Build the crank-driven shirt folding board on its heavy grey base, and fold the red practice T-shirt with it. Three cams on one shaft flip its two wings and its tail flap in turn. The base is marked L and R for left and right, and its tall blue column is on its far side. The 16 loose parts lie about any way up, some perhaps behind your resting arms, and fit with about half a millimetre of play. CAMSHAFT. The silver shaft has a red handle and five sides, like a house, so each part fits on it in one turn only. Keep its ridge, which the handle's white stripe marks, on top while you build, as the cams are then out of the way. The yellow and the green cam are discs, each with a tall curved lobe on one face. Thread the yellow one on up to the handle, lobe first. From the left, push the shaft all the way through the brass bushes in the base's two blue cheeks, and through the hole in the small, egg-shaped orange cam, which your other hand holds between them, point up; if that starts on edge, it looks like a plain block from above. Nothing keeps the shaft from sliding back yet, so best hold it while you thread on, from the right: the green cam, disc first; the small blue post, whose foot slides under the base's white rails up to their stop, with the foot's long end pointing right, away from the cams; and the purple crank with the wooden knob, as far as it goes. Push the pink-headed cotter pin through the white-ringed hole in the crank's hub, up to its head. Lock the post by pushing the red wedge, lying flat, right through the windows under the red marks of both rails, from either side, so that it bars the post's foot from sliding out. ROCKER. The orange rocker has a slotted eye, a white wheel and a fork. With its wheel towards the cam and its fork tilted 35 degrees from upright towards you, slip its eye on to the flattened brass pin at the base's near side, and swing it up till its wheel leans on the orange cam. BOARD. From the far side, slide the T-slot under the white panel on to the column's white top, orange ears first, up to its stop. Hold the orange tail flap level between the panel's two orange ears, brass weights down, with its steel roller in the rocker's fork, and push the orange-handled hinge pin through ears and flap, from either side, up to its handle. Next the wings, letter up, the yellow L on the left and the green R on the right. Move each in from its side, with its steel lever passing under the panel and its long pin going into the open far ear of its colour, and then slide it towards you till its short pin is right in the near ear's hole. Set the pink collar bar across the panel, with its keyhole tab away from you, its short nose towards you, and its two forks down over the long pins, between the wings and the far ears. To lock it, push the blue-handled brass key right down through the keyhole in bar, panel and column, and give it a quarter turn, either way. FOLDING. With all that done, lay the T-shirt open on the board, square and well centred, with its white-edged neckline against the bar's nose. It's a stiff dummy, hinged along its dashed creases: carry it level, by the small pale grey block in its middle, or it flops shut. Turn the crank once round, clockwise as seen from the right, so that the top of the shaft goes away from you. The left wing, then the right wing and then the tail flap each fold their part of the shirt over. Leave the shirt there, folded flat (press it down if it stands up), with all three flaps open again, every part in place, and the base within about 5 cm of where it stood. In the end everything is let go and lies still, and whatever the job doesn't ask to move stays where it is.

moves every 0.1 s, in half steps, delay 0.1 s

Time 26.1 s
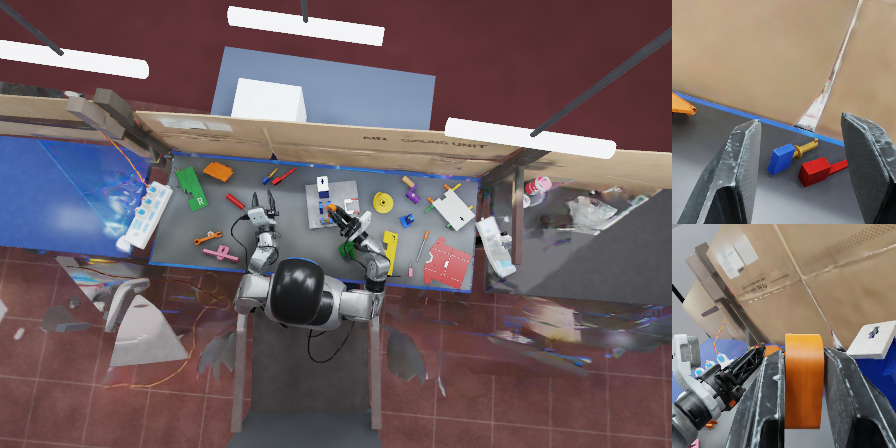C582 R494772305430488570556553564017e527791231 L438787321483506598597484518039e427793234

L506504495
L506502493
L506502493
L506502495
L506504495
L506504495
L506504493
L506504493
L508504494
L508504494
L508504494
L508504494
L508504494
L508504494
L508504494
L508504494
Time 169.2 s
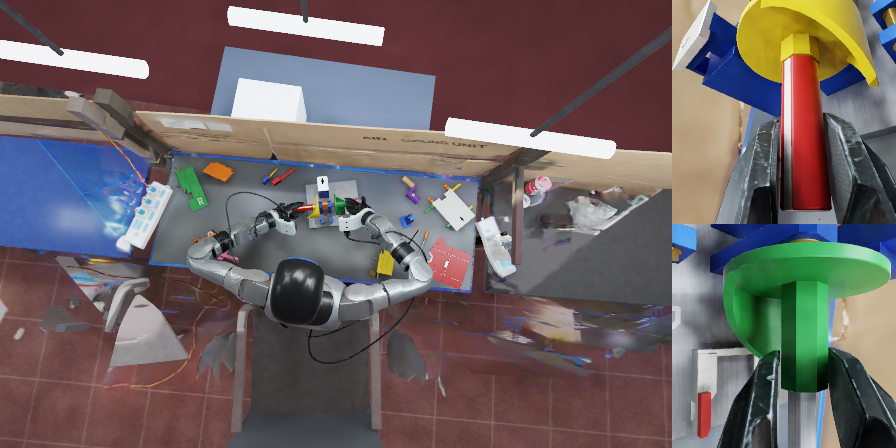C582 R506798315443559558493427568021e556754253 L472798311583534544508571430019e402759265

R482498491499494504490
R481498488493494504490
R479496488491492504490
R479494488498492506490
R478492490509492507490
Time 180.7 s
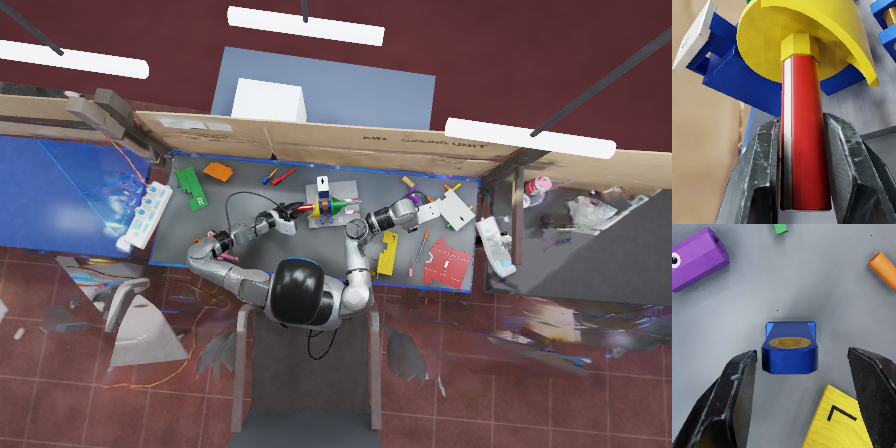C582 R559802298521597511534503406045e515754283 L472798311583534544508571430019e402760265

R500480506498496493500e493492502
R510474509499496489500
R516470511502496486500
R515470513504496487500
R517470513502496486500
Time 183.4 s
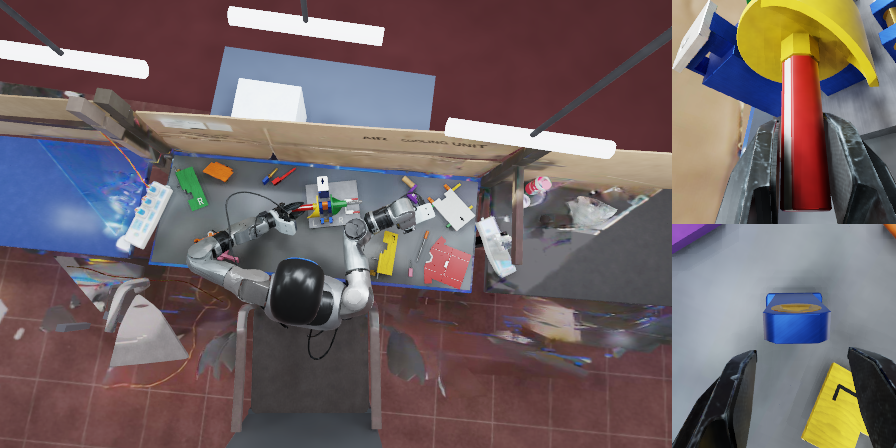C582 R557803298518598509535503406045e514754283 L472798311583534544508571430019e402760265

R518472511502496486500
R518472511502496486500
R518470511504496487500
R518472511504496487500
R518472511502496486500
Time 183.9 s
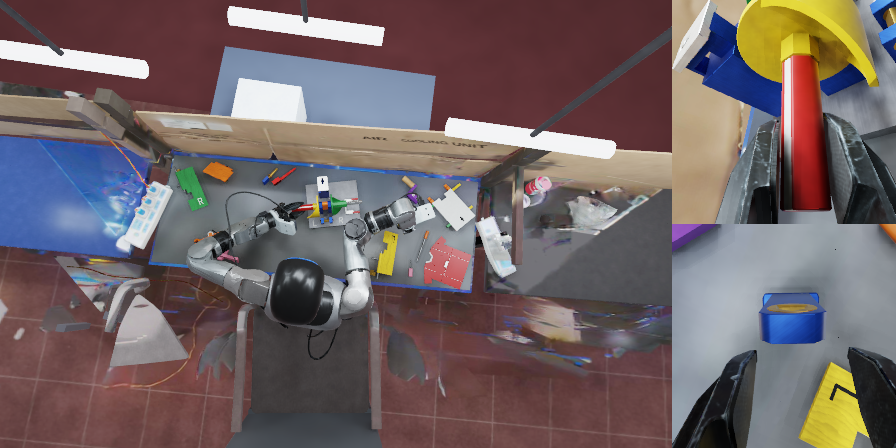C582 R557803298517598510535504406045e514754283 L472798311583534544508571430019e402760265

R521472508500496485500
R518472509500496485500
R518472509502496486500
R518472509502496486500
R518472511502496486500
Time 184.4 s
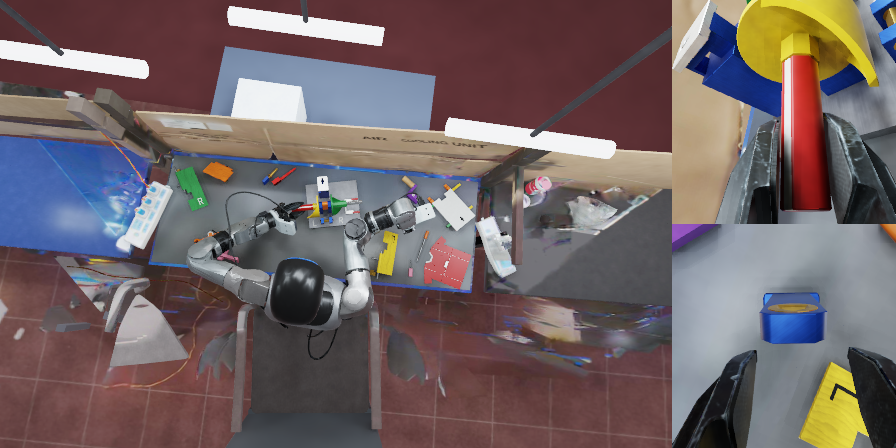C582 R557803298517598510535503406045e515754283 L472798311583534544508571430019e402760265

R519472507500496485500
R518472509500496485500
R518472509502496486500
R518472511502496486500
R518472511502496486500
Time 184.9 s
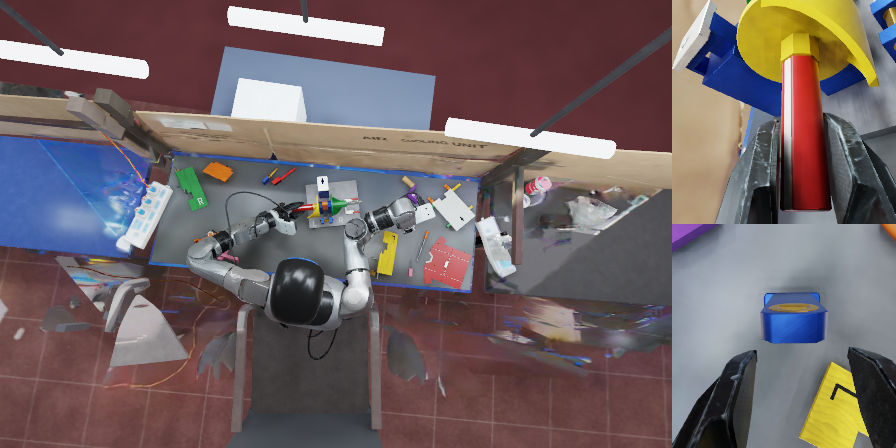C582 R557803298517598509535503406045e515754283 L472798311583534544508571430019e402760265

R518472509502496486500
R518472509502496486500
R518472509502496486500
R519472507500496485500
R519472507500496485500
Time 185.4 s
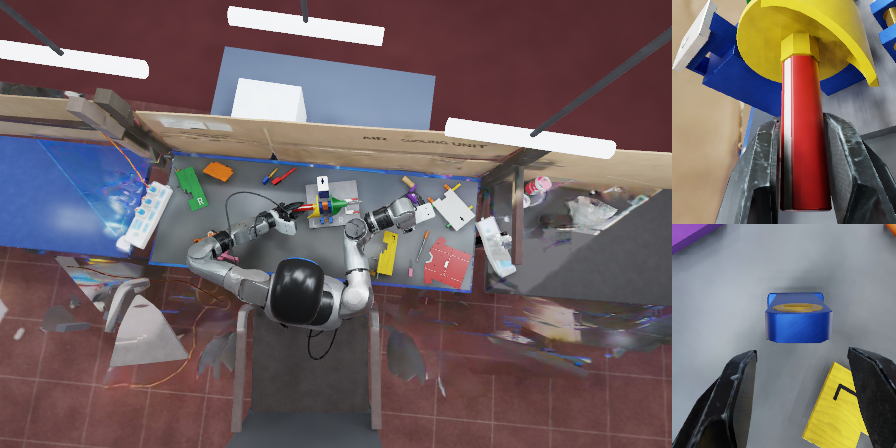C582 R557803298517598510535504406045e515754283 L472798311583534544508571430019e402760265

R522482510500496485500
R525490515501496484500 L499500498
R526498520503494484500
R524498517502494486500
R521492514502496486500e494480505
R521488514504496487500e494474507
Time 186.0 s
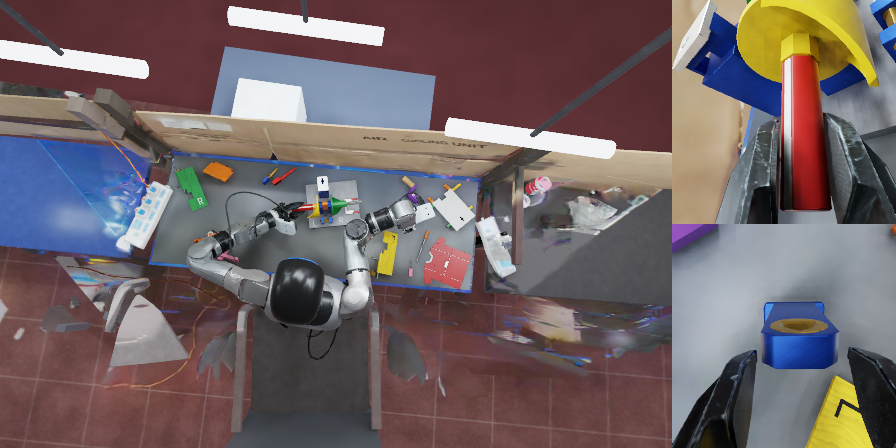C582 R558807299518598510536503407045e515755283 L472798311583534544508571430019e402760265

R523488509502496486500
R526488505499496487500
R526482510502496486500
R526484512500496485500
R526484512500496485500e499484504
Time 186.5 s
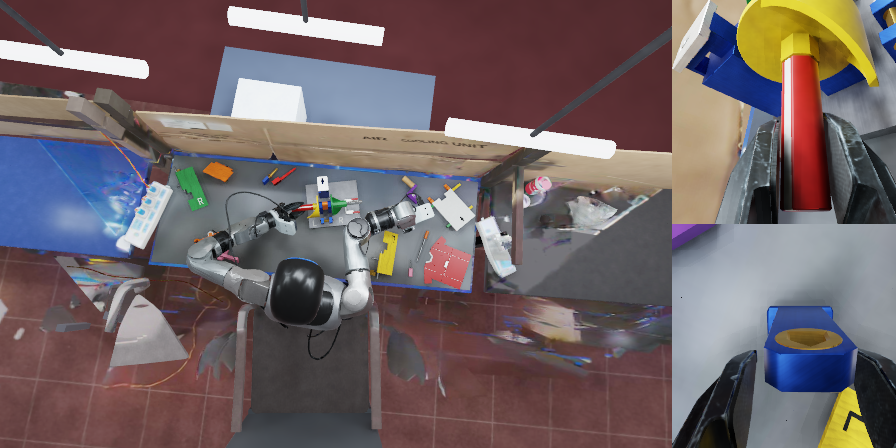C582 R558809299518598509535502407045e515753283 L472798311583534544508571430019e402760265

R523480515502496486500e499482504
R523476513502496486500
R524474509500496485500
R524470511502496486500
R524470511502496486500
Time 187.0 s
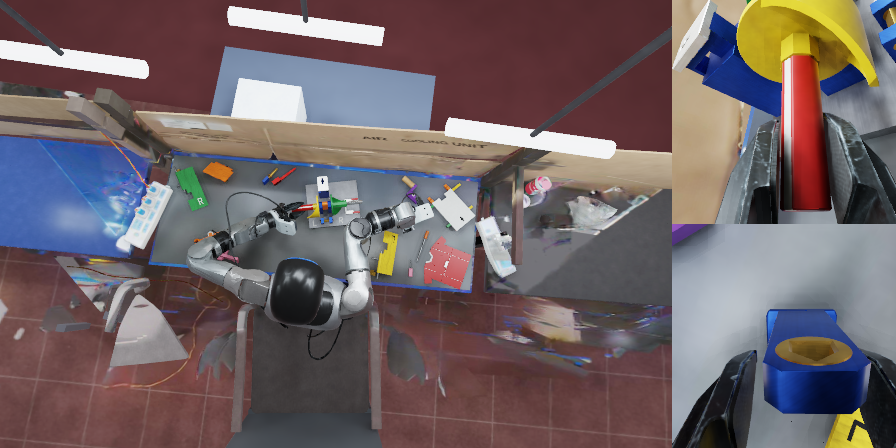C582 R558811300517598510535503407045e515752283 L472798311583534545508571430019e402759265

R524468511502496486500
R524470509502496486500
R524470511502496486500
R524470511503496484500
R524470509503496484500
R526468510503496484500
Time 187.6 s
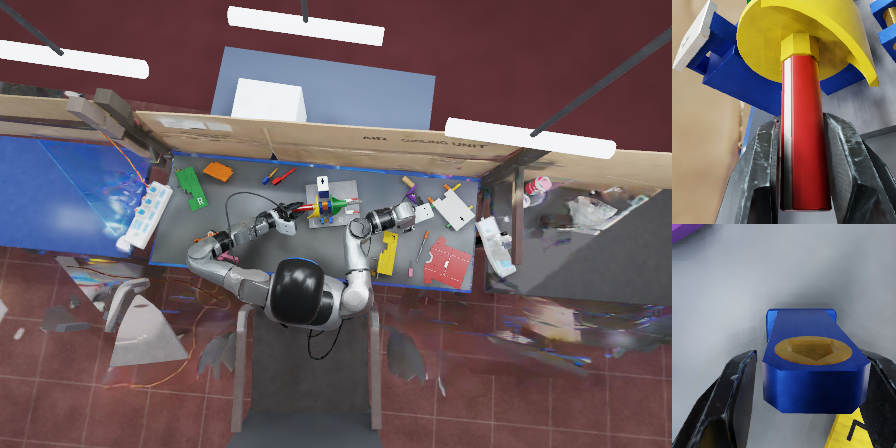C582 R558811300517598510536503407045e515752283 L472798311583534545508571430019e402759265

R526468510500496485500
R526468510500496485500
R526470512500496485500
R523470513502496486500
R523470513502496486500
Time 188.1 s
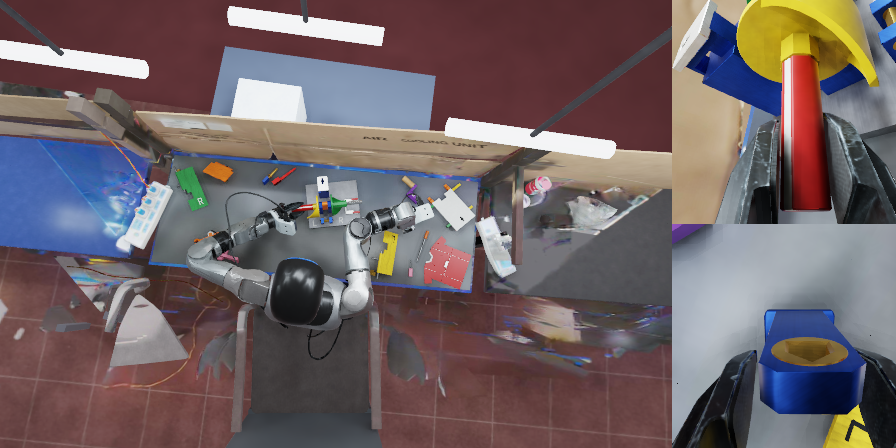C582 R558811299518598509536502407045e515752283 L472798311583534545508571430019e402759265

R523470513502496486500
R523470513502496486500
R523470513504496487500
R523470513504496487500
R523470513502496486500
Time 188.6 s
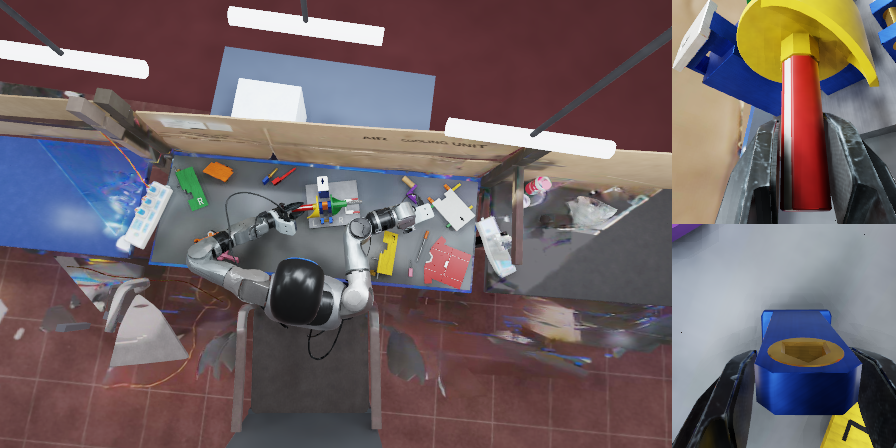C582 R558811299517598509536502407045e515752283 L472798311583534545508571430019e402759265

R524470511502496486500
R524470511502496486500
R523470513502496486500
R523470513502496486500
R532458518504496478500
R541444522506494473500
R541448522505494474500
R537458517504496478500
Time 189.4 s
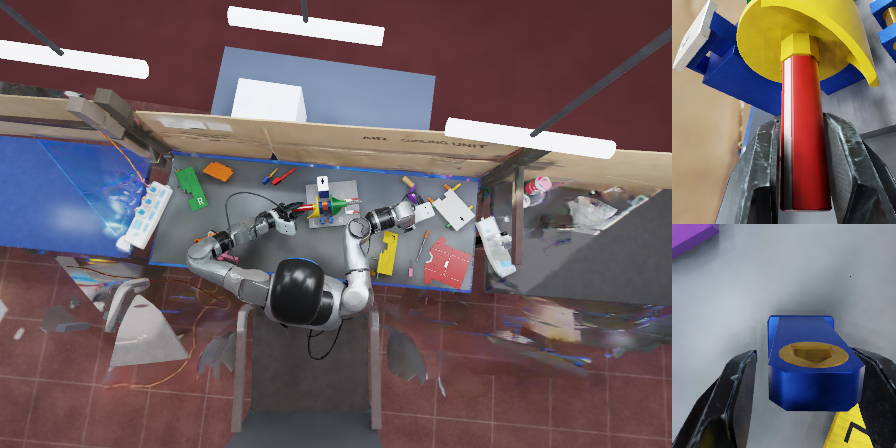C582 R560809301521597511537502407045e515752283 L472798311583534545508571430019e402759265

R530466513503496482500
R527468514503496484500
R526470512503496484500
R525472514503496484500
R524476511502496486500
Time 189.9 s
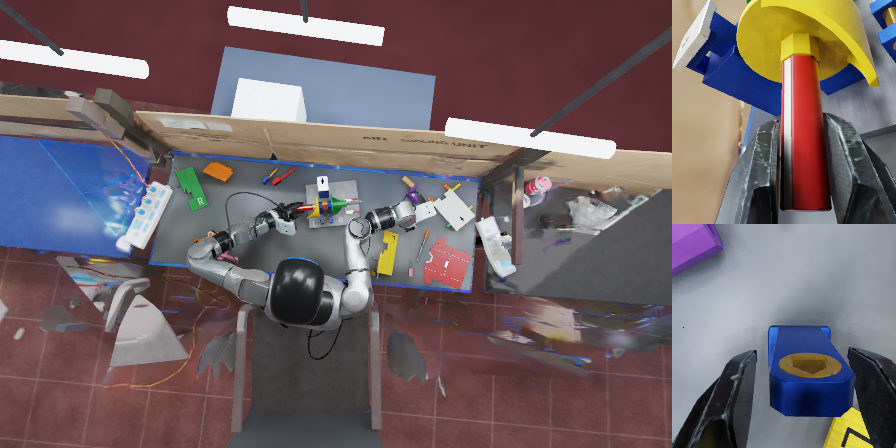C582 R561809301523597511537502407045e515752283 L472798311583534545508571430019e402759265

R522480510501496488500
R520484510501496490500
R520484510501498490500
R522484510501498488500
R522484510503498488500
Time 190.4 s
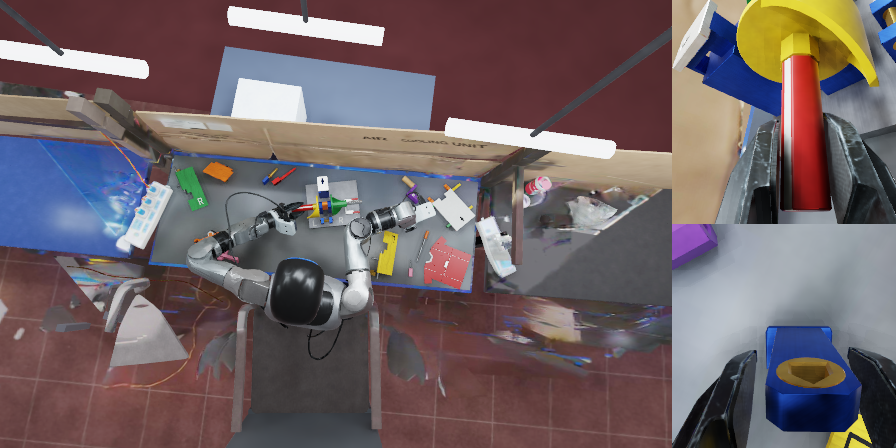C582 R560811300521597510536502407045e515752283 L472798311583534545508571430019e402759265

R520484510501496488500
R520484510501496490500
R520482510501496490500
R518482509503496490500
R518482509501496490500
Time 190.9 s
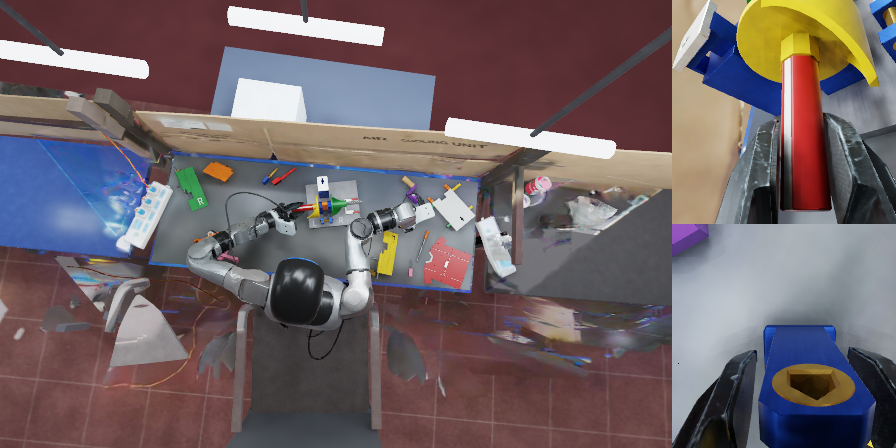C582 R560813300519598509536502407045e516753283 L472798311583534545508571430019e402759265

R518482509501498490500e498488501
R518478509501498488500e497486503
R522474510502496486500
R526472510500496485500
R526470510502496486500
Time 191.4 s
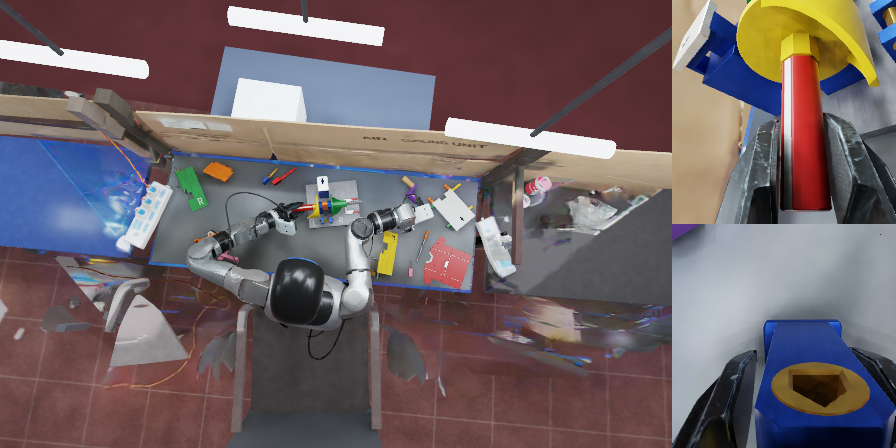C582 R559814300518598509535503406045e516752283 L472798311583534545508571430019e402759265

R524470511502496486500
R524470511502496486500
R526470512500496485500
R526470512500496485500
R525470514502496486500
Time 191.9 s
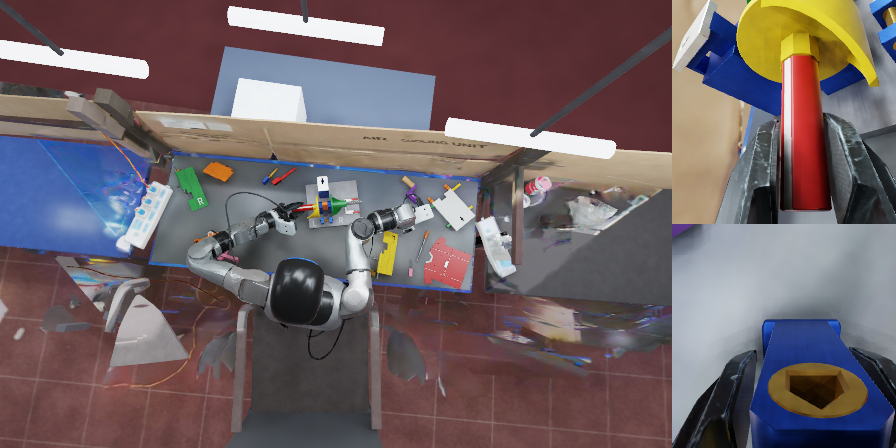C582 R559814299518598509535502406045e516752283 L472798311583534545508571430019e402759265

R523470513504494487500
R523470513504494487500
R523470513502496486500
R526470510501496484500
R526470512503496484500
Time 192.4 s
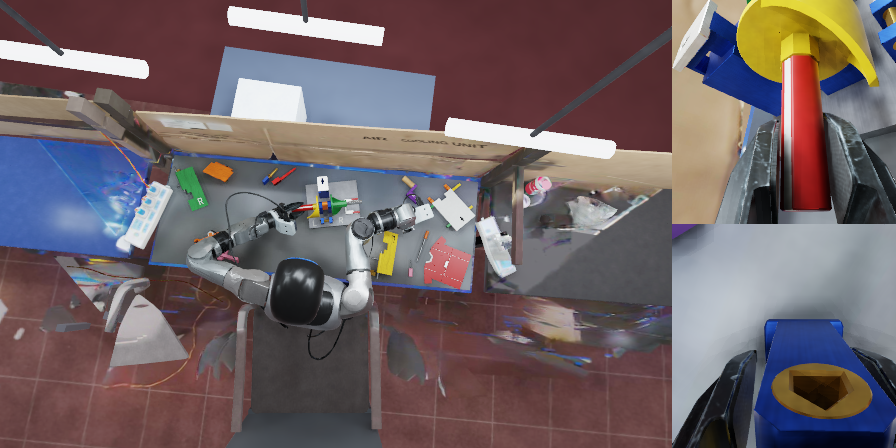C582 R559814300517598509535503407045e516752283 L472798311583534545508571430019e402759265

R526470512503496484500
R528468512503496484500
R528468512502496486500
R528468512502496486500
R528468512502496486500
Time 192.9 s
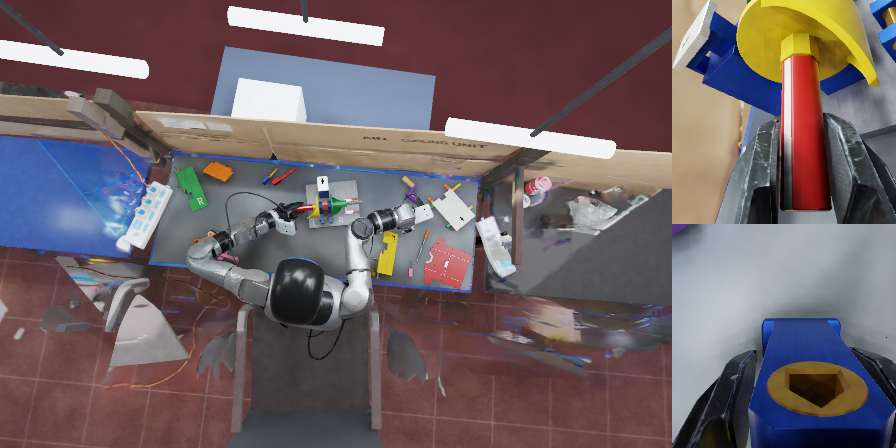C582 R559814299517598510535503406045e516752283 L472798311583534545508571430019e402759265

R524470511500496485500
R524470511500496485500
R525470514503496484500
R525470515503494484500
R525470514502494486500
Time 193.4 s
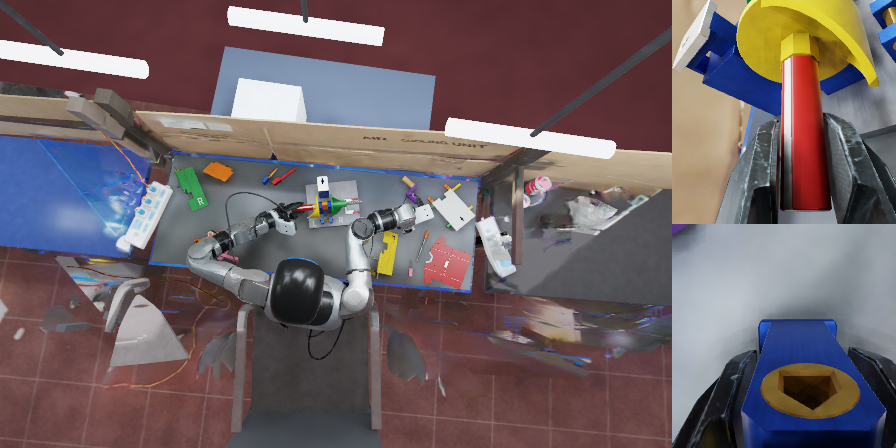C582 R559814299517598509535502407045e516752283 L472798311583534545508571430019e402759265

R526468512502496486500
R527464514503496484500
R530462517503496482500
R532458518504494480500
R534456518504494478500
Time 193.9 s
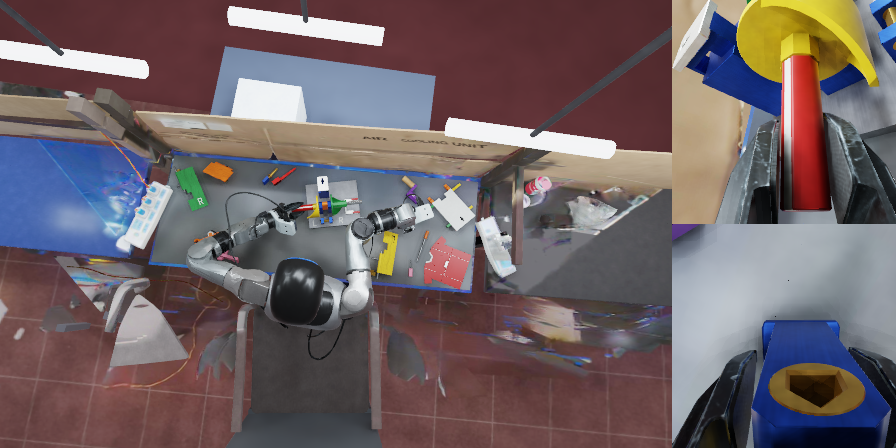C582 R559814300518598509536502407045e516752283 L472798311583534545508571430019e402759265

R536454519504494478500
R537454517502494478500
R537454517502494478500
R537452517502494478500
R532456518504494480500
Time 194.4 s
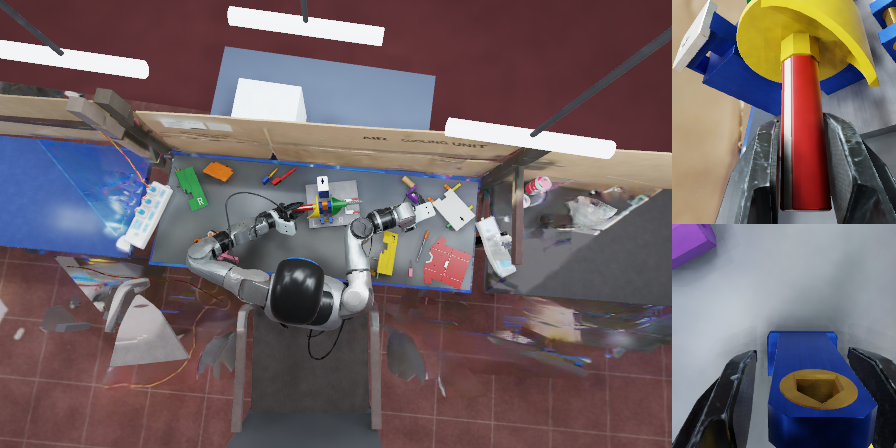C582 R561811301522597511537502407045e516752283 L472798311583534545508571430019e402759265

R529460515503496482500
R530464513503496484500
R528464512503496484500
R528464512503496484500
R526466512501496484500
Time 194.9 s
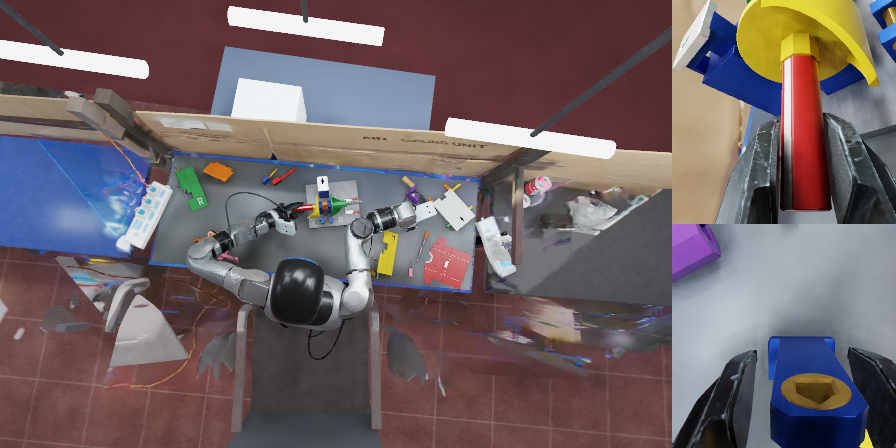C582 R562811301523597511537502407045e516751283 L472798311583534545508571430019e402759265

R525466514501496484500
R525466514503496484500
R525466515504494485500
R523466515503494484500
R525466514503496484500
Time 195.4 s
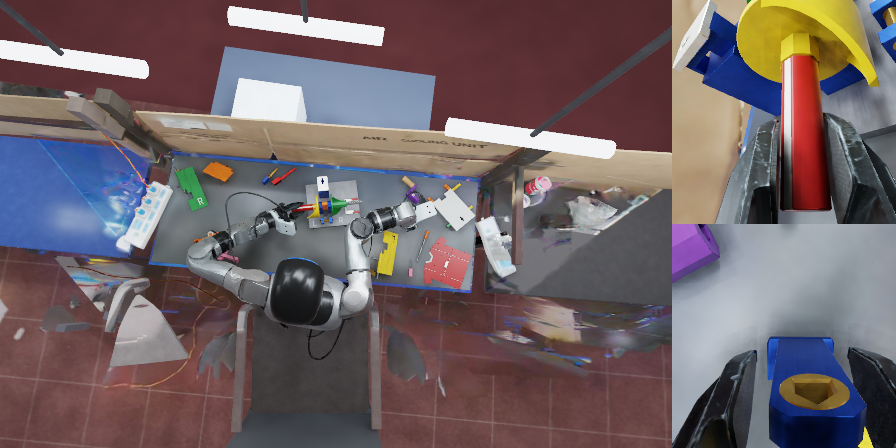C582 R561811301523597511537502407045e516751283 L472798311583534545508571430019e402759265

R526466512501496484500
R528466512503496484500
R526466512503496484500
R525466514502496486500
R528466512503496484500
R526466512502496486500
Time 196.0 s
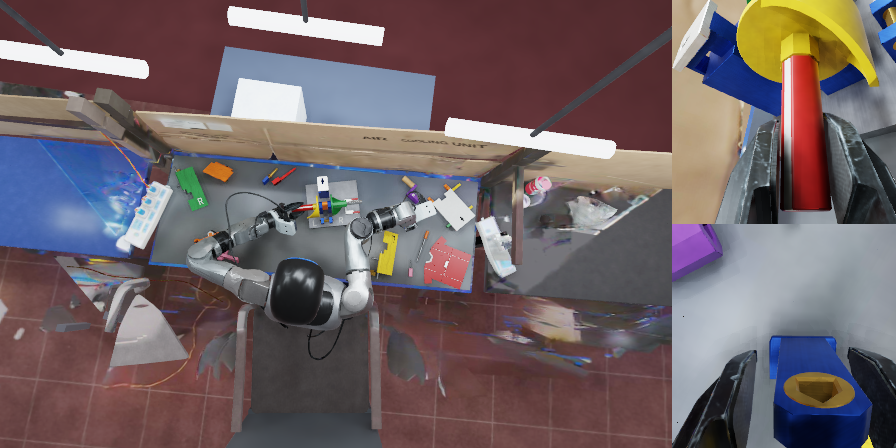C582 R562811301523597511537502407045e515751283 L472798311583534545508571430019e402759265

R523466513502496486500
R524466511502496486500
R526466512503496484500
R526466512503496484500
R526466512501496484500
R526466512501496484500
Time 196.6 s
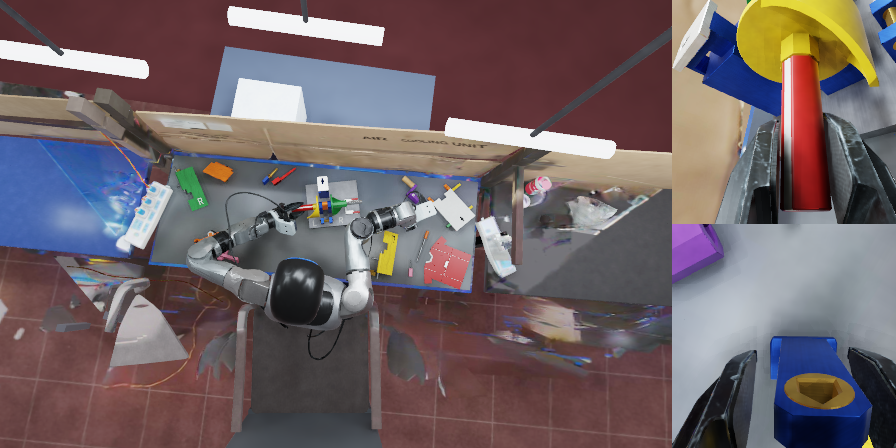C582 R561811301523597511537502407045e516751283 L472798311583534545508571430019e402759265

R526466512501496484500
R525466514503496484500
R525466514503496484500
R525466515503496484500
R525468515503496484460
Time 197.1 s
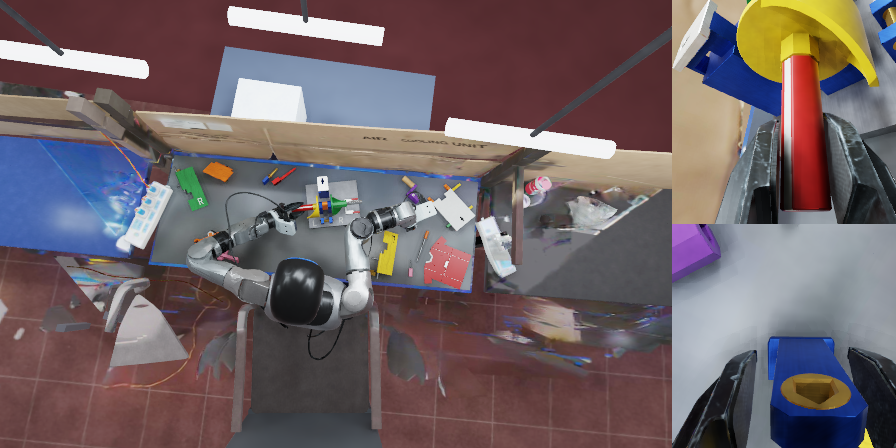C582 R562811301523597510537501407045e516751283 L472798311583534545508571430019e402759265

R527468516502494486460
R524468517504494487469
R525468515504494487475
R524470511502496486475
R524470511502496486475
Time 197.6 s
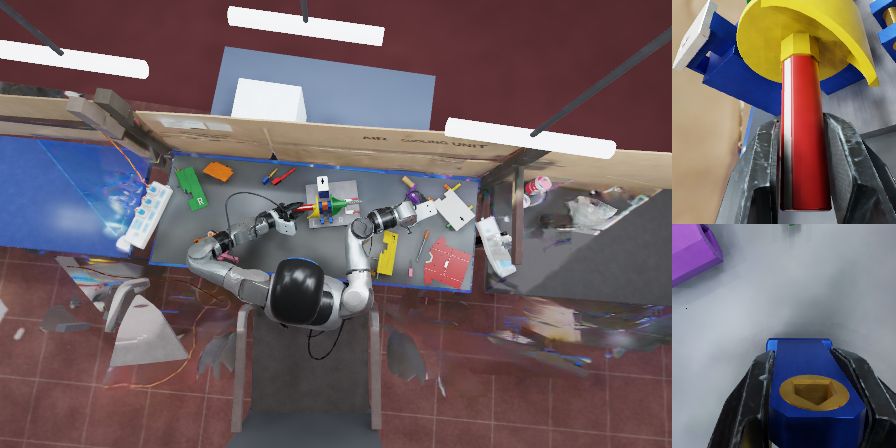C582 R562811302523597511538502407026e516751283 L472798311583534545508571430019e402759265

R524470511502496486490
R524470511502496486490
R524470509502496486490
R524470509502496486490
R524470509501498484490
R524470509501498484490
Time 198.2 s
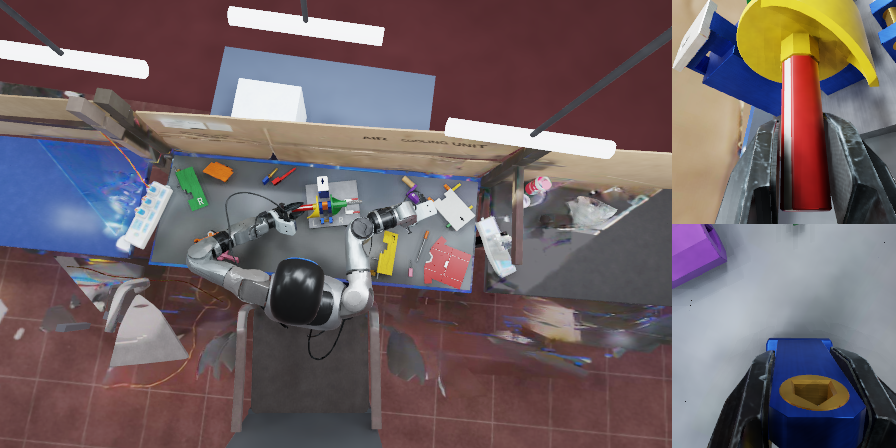C582 R562811302523597512538502407026e516751283 L472798311583534545508571430019e402759265

R524470509500498485490
R524468509502496486490
R524468511502496486490
R524468509502496486490
R524468511502496486490
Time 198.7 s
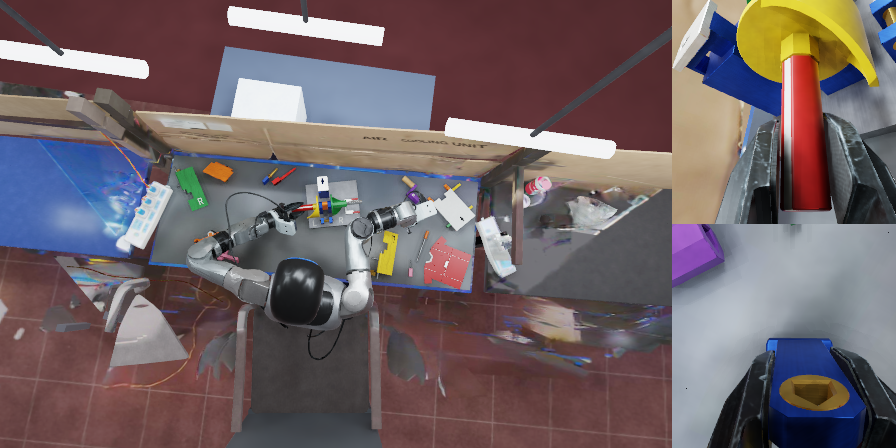C582 R562811302523597511537502407026e516751283 L472798311583534545508571430019e402759265

R524468511502496486490
R524470509502496486490
R524470509502496486490
R524468509500496485490
R525470507500498485490
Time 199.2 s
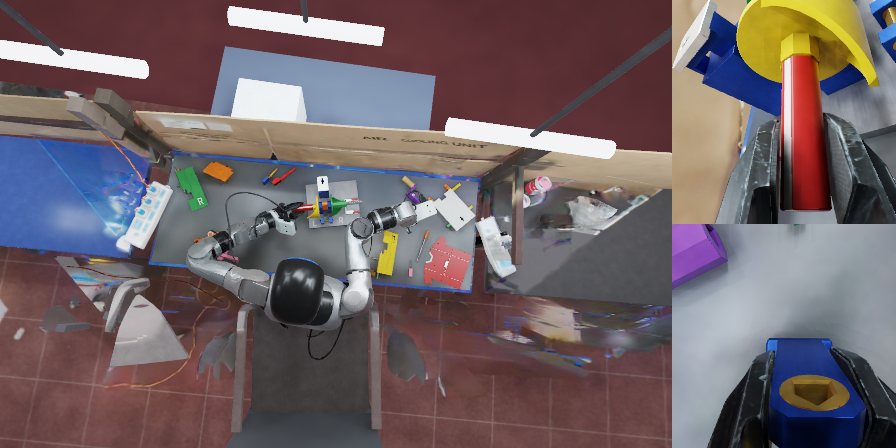C582 R562811302523597512538502407026e516751283 L472798311583534545508571430019e402759265

R524470509500498485490
R524470509502496486490
R524468511502496486490
R524468511502496486490
R524470511502496486490
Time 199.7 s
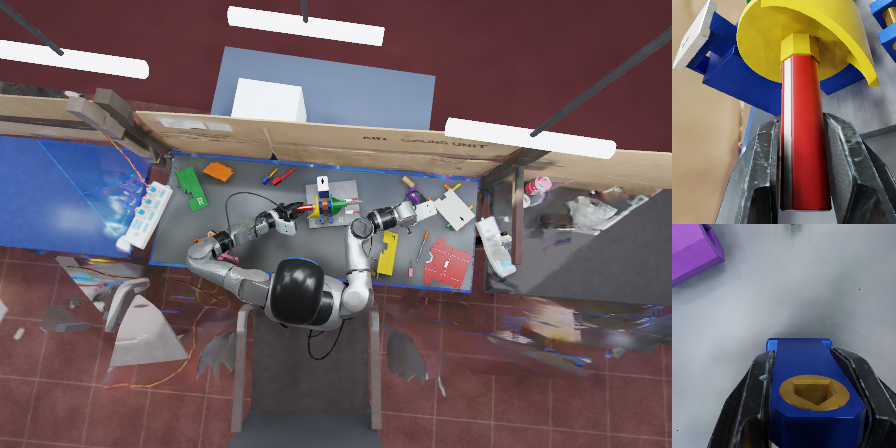C582 R562811302523597511538502407026e516751283 L472798311583534545508571430019e402759265

R526468512502496486490
R525446514502496486490
R525422514502496486490
R526416520509482482490
R528424525517468478490
R530436525518458474490
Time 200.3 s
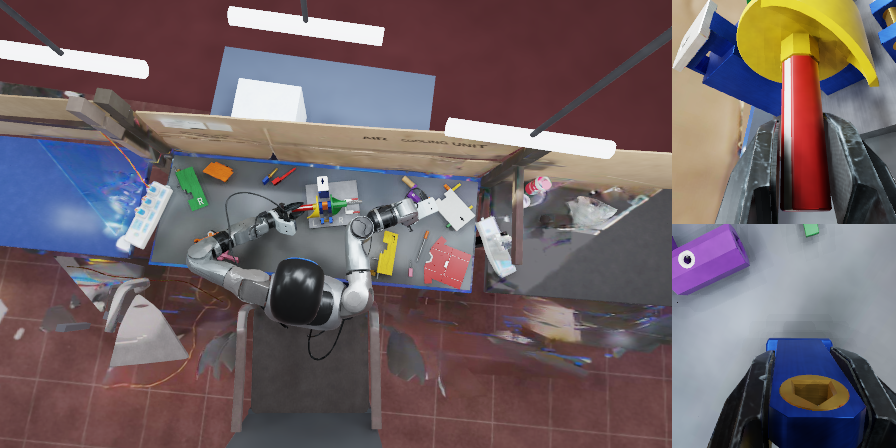C582 R561804304522596519545507411026e517752283 L472798311583534545508571430019e402759265

R535438525518458474490
R536438527518456472490e531594473
R527434535521454471490
R513426556523450469490
R504432557523448471490
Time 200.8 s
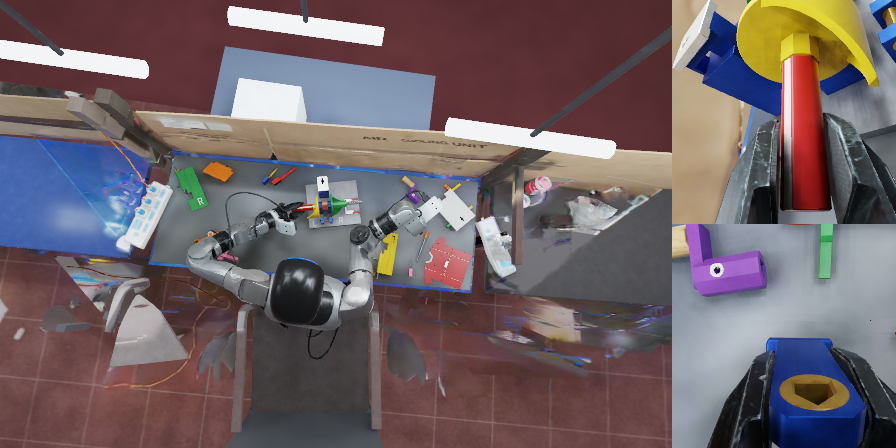C582 R566800306522591536568513428026e521766278 L472798311583534545508571430019e402759265

R504440551520448473490
R510450538517452471490
R508452538517452470490
R505454539517450470490
R503456538515450469490
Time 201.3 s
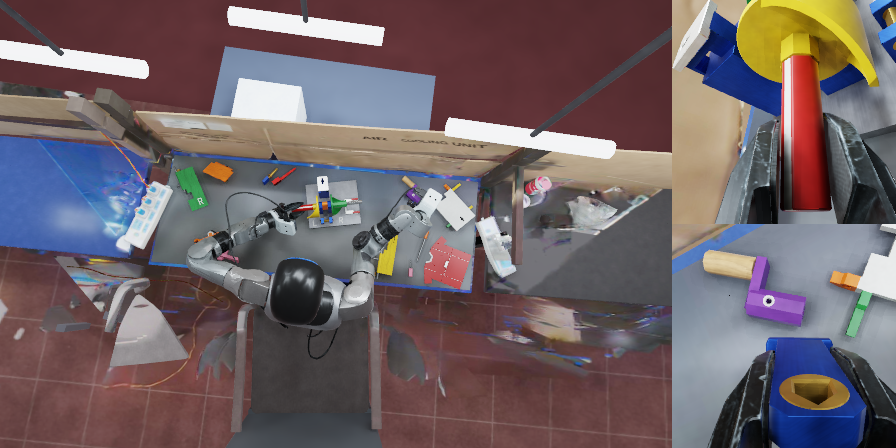C582 R567796312517583553588511455026e524771274 L472798311583534545508571430019e402759265

R502458538513450470490
R495462538513448470490
R494462536511448470490
R490466535509448469490
R489466532509448469490
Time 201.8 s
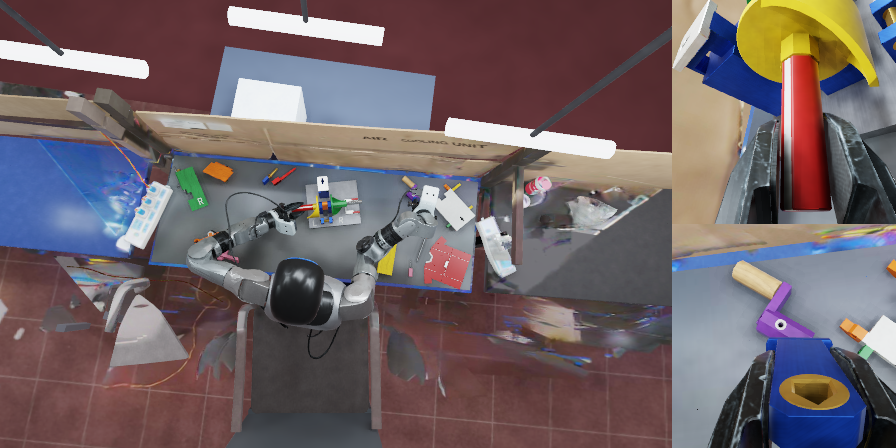C582 R568793316508578562599501486026e527774271 L472798311583534545508571430019e402759265

R485470531507448469490
R479472531504448470490
R473476530502448471490
R469482529500446473490
R463486527497446474490
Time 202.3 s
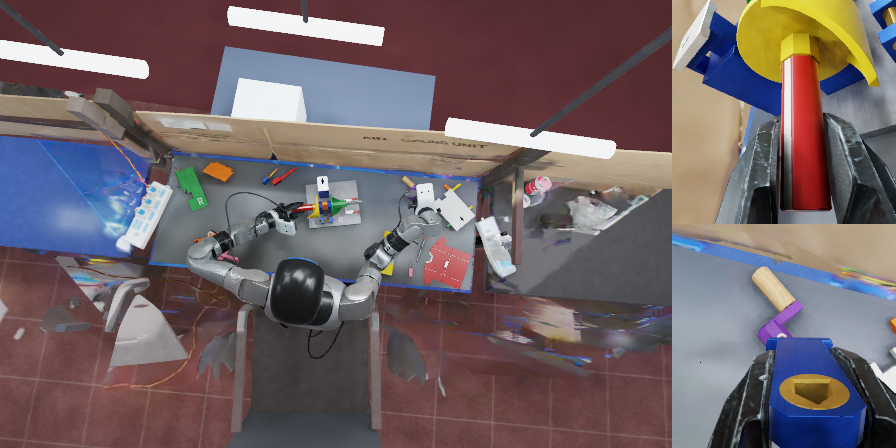C582 R566792319499576565597486518026e533776266 L472798311583534545508571430019e402759265

R464488523497448474490
R459492519495448476490
R456496516494448477490
R455498512492448479490
R449502510489448480490
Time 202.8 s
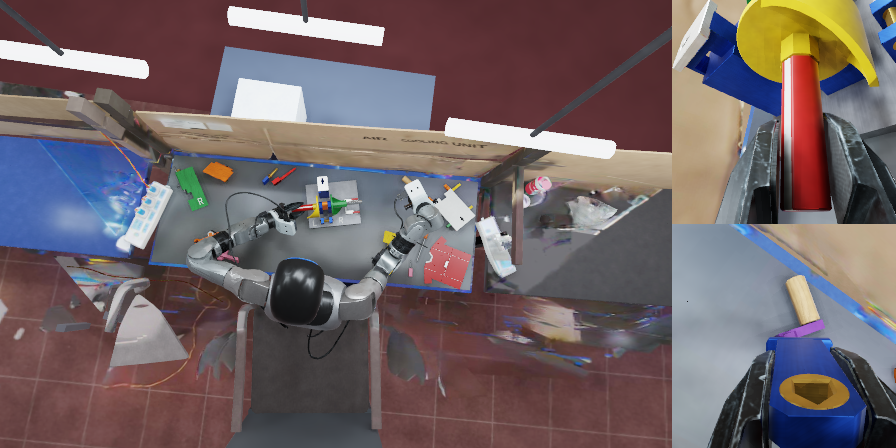C582 R561793320488580559584477550026e539775262 L472798311583534545508571430019e402759265

R446504507488448482490
R444508505488448484490
R443510502485448485490
R442512500485448485490
R438512497484450489490
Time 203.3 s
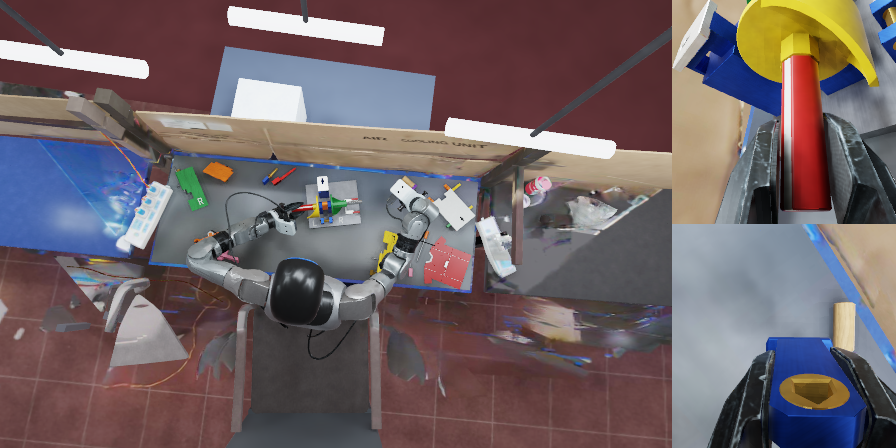C582 R552795320478587543560477577026e544771260 L472798311583534545508571430019e402759265

R436512498486450490490
R437512496486450492490
R437514494485450494490
R438514491485450496490
R437518488484452497490
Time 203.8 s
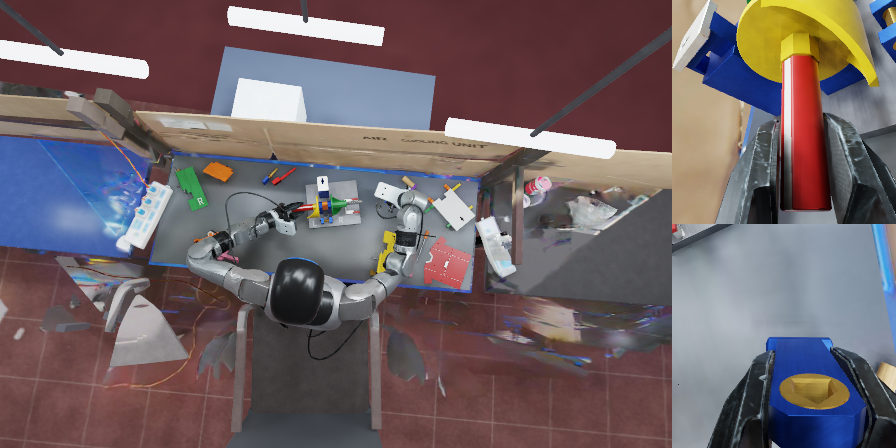C582 R539800318468592521527487596026e546767262 L472798311583534545508571430019e402759265

R441518489484454497490
R447516489486460498490
R457512492490466499490
R464512494494472500490
R470508497496476501490
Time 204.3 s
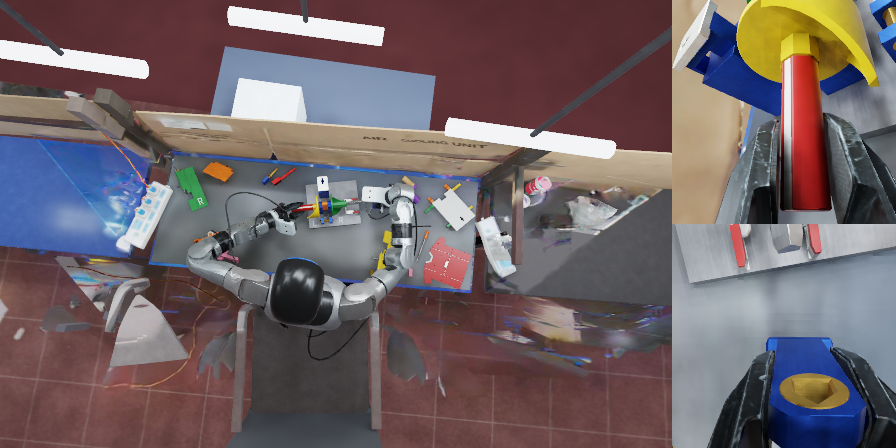C582 R530803315465593505505497600026e545764266 L472798311583534545508571430019e402759265

R473504499498480499490
R477500502498482499490
R477500502498484499490e498480514
R479500502498484499490e498478514
R480504498498486499490
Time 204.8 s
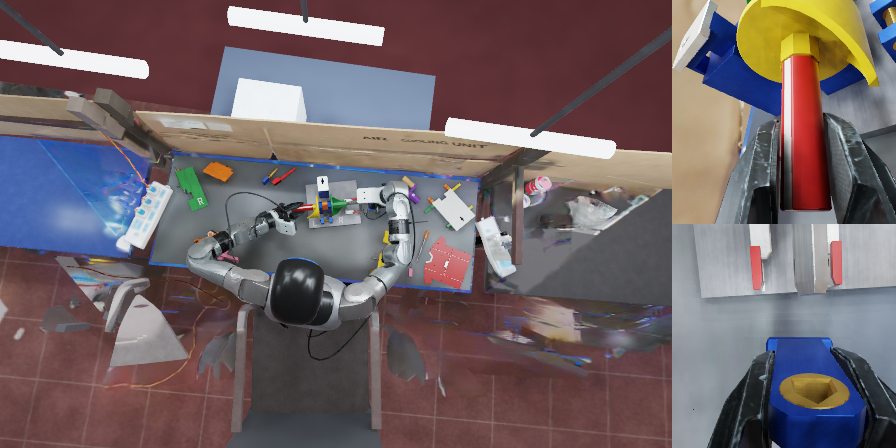C582 R526805314464593497494501600026e543762268 L472798311583534545508571430019e402759265

R484504499498488499490
R487498502500490500490
R490494505502492501490
R492492506504494499490
R492492506504496499490
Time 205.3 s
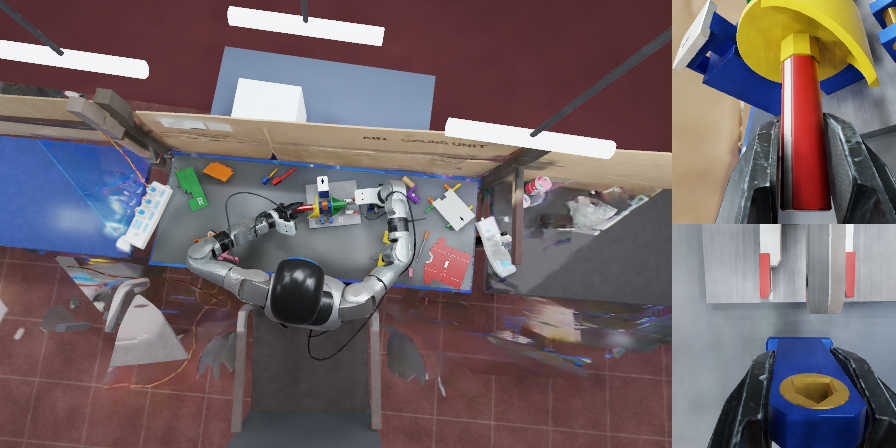C582 R526806314463593495491502600026e543761269 L472798311583534545508571430019e402759265

R492492506
R494494505
R494494505
R494494505
R494494505
R494494505
R494494505
R494494505
R494494505
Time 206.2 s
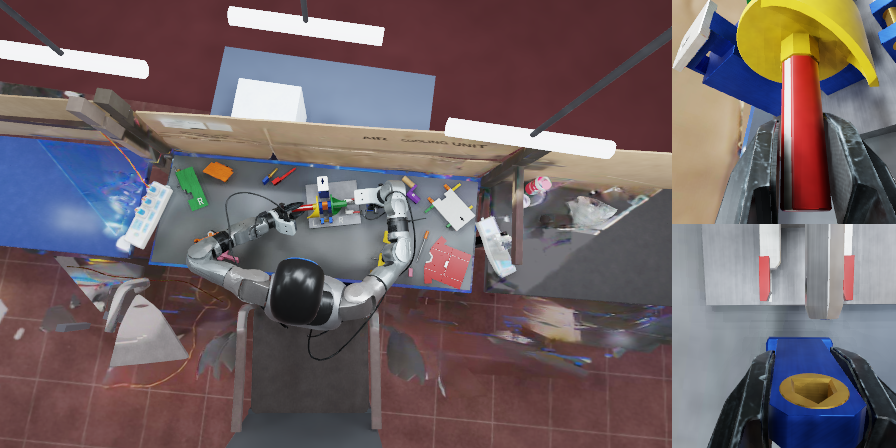C582 R525806314464593495491501600026e543761269 L472798311583534545508571430019e402759265

R494494505
R497496503
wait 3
R494500500
R490504499
R485506500
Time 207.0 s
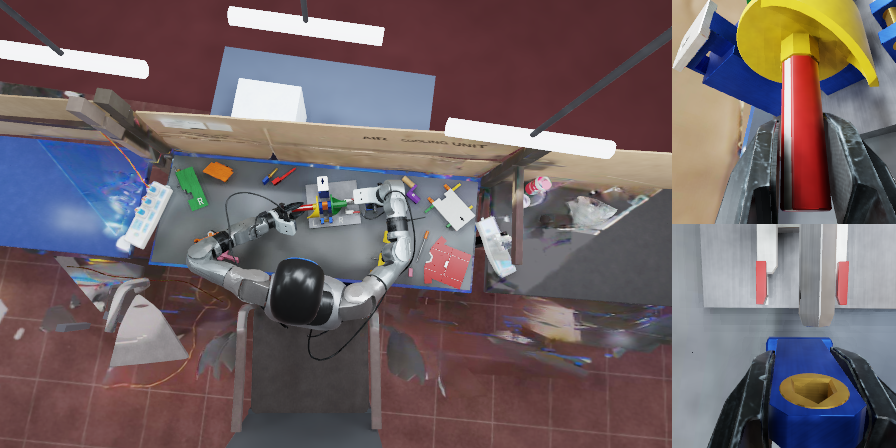C582 R524805314464593496489500599026e543761269 L472798311583534545508571430019e402759265

R486510498
R493510496e504488501
R495510496e506486502
R493508496498500499490
R488508497
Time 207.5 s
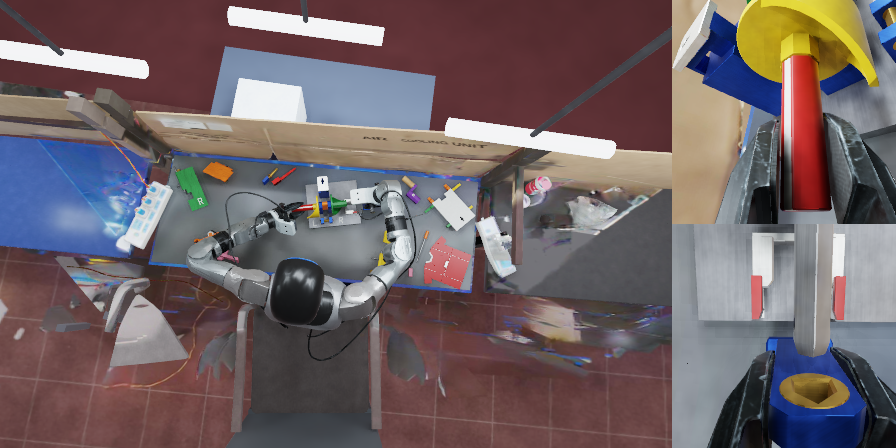C582 R522807314464593496489500599026e543760269 L472798311583534545508571430019e402759265

R496502499
hold
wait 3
R496500499
R494500500
R492502500
